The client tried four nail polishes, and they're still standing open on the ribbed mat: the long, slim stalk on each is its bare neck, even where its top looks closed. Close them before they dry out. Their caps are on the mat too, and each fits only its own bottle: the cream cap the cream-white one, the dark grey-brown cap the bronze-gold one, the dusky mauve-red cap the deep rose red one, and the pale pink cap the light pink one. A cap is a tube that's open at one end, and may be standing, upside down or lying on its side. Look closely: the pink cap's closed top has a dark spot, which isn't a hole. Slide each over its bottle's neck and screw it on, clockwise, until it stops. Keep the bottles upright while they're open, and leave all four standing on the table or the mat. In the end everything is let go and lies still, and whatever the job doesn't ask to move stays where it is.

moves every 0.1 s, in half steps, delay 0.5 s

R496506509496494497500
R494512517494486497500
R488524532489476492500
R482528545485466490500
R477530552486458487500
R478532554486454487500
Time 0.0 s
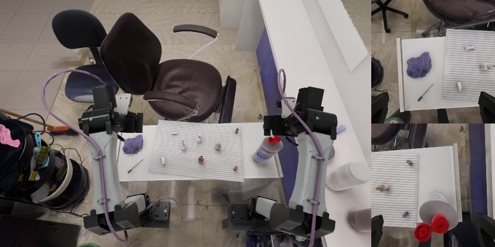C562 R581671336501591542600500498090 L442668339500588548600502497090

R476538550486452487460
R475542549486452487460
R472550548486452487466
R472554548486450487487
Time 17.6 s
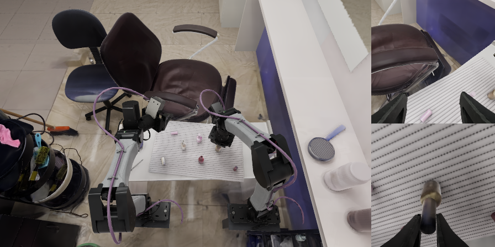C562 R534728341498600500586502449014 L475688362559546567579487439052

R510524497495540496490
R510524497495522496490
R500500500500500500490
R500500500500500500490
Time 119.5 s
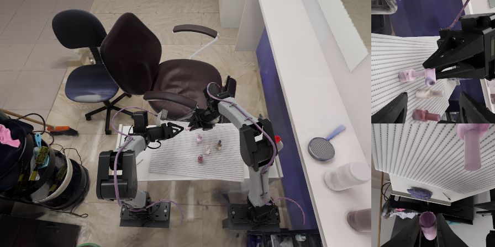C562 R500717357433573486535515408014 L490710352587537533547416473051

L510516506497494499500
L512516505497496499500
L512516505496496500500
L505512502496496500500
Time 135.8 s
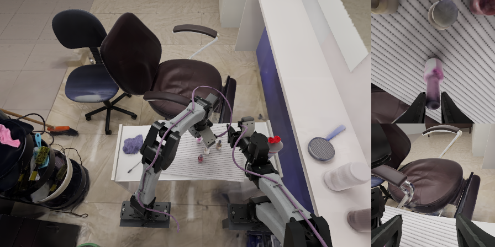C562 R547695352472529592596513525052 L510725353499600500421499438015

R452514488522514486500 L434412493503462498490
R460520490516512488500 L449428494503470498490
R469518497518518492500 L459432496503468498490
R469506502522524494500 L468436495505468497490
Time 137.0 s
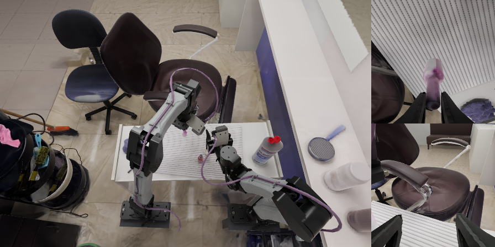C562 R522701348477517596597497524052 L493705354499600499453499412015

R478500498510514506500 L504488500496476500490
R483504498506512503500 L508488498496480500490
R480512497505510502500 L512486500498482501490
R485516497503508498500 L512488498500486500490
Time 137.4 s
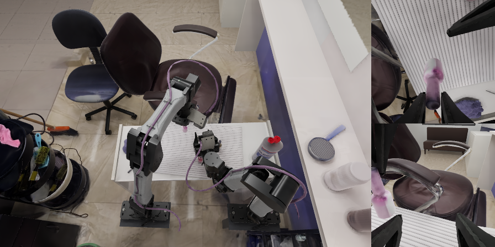C562 R510705347480511597598496521052 L493698356500600503468502405015

R487518498501506497500 L509488495500488500490
R491516496501506497500 L507488496500490500490
R491514496 L507488501500490500490
R488520495 L507488501500490500490
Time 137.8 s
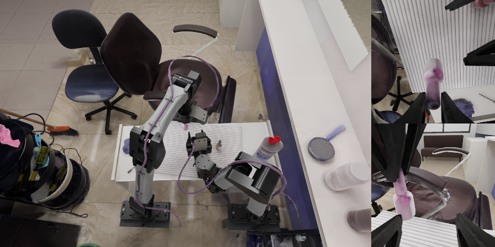C562 R505704347483505598599499517052 L495698358499600501478501402015

R490522494500504496500 L507488501500492500490
R494520497 L503488498500494500490
R498518497 L503490496
R503514498 L500490496
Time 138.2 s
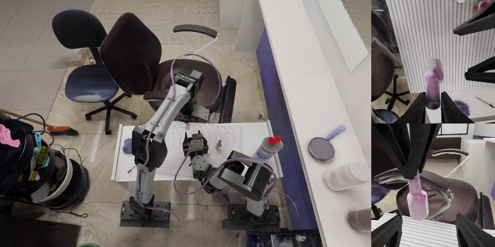C562 R502705347485504599599500515052 L496697357499600501482501402015

R503512498 L500490496
R503514496 L501490497
R503514496499502494500 L501490497
R503514496 L500492496
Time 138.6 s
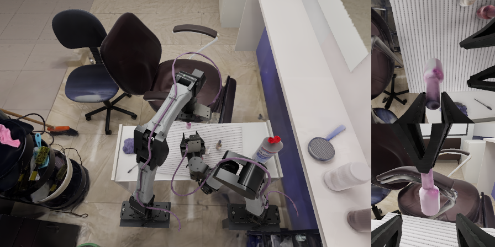C562 R500706347485503599599500515052 L497697358499600501486501401015

R503510498 L499496494
R503504498 L496498493
L496498493
L496498493
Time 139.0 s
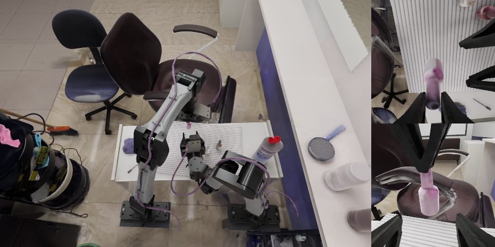C562 R500706347486503599599500514052 L497697358499600501487501401015

L496498493
L496498493
L496498493
L496498493
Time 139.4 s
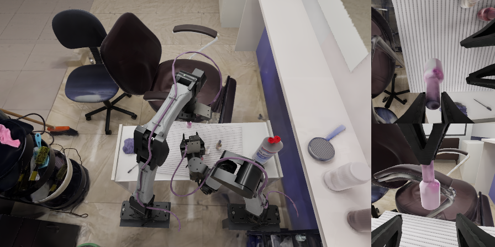C562 R500708347487504599599498513052 L498696358500600502487502401015

L496498493
L496498493
L496498493
L496498493
L496498493
L496498493
L497498495
L497498495
L497496495
L497498495
L497496495
R496502521 L497498495
R494504538 L497498495
R491504544 L497498495
R489506545 L497498495
R488510539 L497498495
R487512535 L497498495
R488514532 L497498495
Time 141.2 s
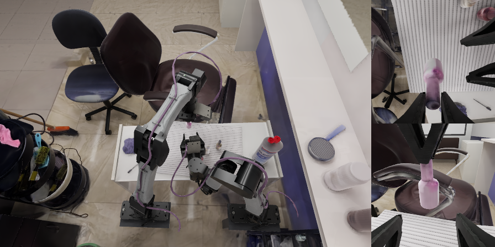C562 R501708347487504599599498513052 L498696358499600501487501401015

R488514527 L497498495
R489512522 L497500495
R489512522 L497500495
R490512524 L497500495
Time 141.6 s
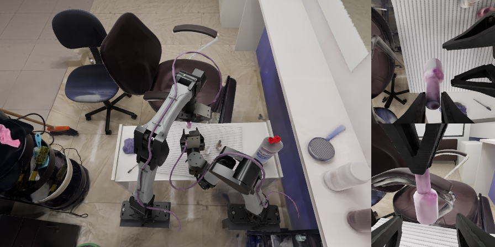C562 R500707354488503599599500512052 L498696358500600501487501401015

R493512525 L497500495
R495512519 L497500495
R494510515 L497500495
R492510511 L497500495
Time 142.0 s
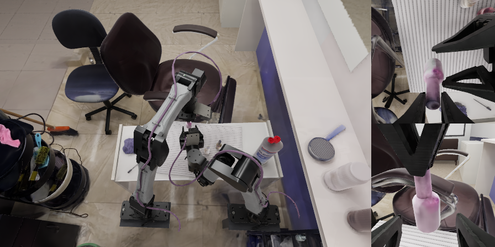C562 R499708356488503599599500512052 L498696358500600502487502401015

R494510510 L497500495
R494510510498500497460 L497500495
R494510510498500497460 L497500495
R496508509498500497466 L497500495
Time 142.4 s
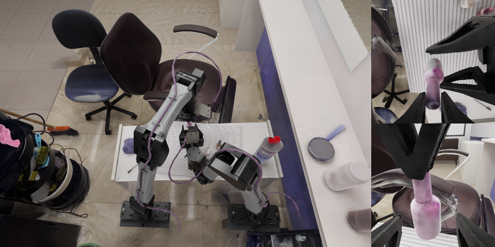C562 R499708358487503599599500513052 L498696358500600502487502401015

R499508507498498497476 L499500494
R500508504498498497476 L501500493
R499508503496498497476 L500500491
R498508501 L499500489493514499490
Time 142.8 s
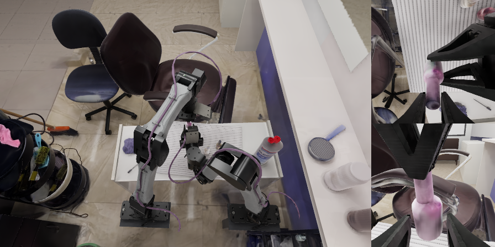C562 R499708358487503599599499513029 L497696358499600502487502401015

R498508501 L498500488493528499490
R497508499 L499500487494538501490
R499508498 L499500487494546501490
R499508498 L499500487494550501490
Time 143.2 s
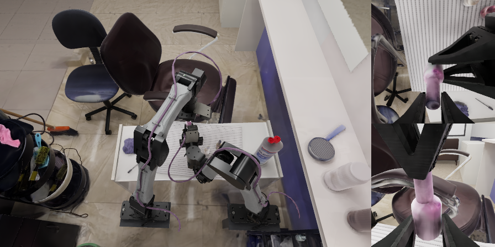C562 R499708359487503599599499513025 L497696359499600503487503401015

R499508498 L499500487494552501490
R499506498 L499500487494554501490
R500500500500500500490 L500500500500500500490
R500500500 L500500500500500500490
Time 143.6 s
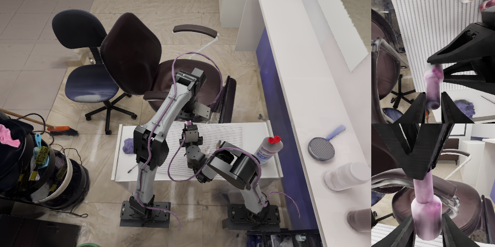C562 R498708359487503599599499513025 L497696359499600503475503403015

hold
hold
hold
R500500500500500500528
